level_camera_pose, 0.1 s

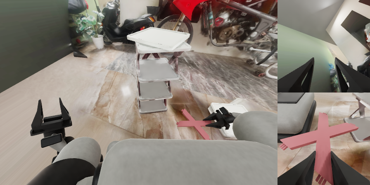R 413 544 269, -89 46 -1, -1 1 100, 32. L -299 245 197, 5 -82 57, 76 40 51, 46. Base. Camera 733, 0 71 70, 100 1 0
R603636317411546499499501600032 L425561299505418557576540551046 B500500500

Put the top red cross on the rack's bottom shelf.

R603636317411546499499501600000 B503509506
